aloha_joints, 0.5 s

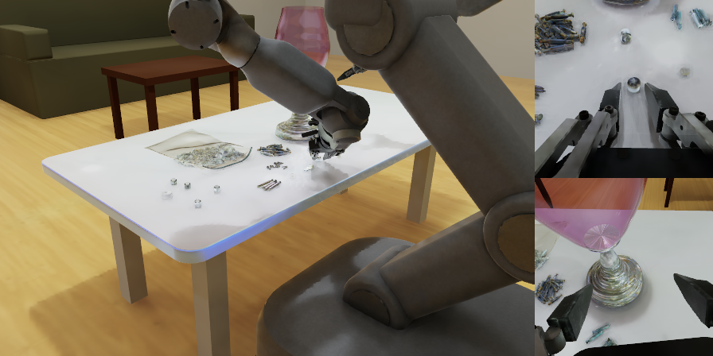R joints -120 49 43 114 34 0 -3, 309 -341 190, 80 19 -57, 25 -97 2, 88. L joints 26 -78 102 -86 -59 -20 -62, 218 -120 14, 61 -50 -62, -64 -77 0, 26. Camera -487 802 452, 64 -66 -40, -72 -70 0
[0.454, -1.360, 1.779, -1.497, -1.036, -0.349, -1.075, 0.30, -2.102, 0.856, 0.756, 1.993, 0.595, -0.002, -0.055, 1.00]

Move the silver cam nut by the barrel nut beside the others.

[0.472, -1.352, 1.749, -1.484, -1.019, -0.333, -1.055, 0.30, -2.102, 0.856, 0.756, 1.993, 0.595, -0.002, -0.055, 1.00]
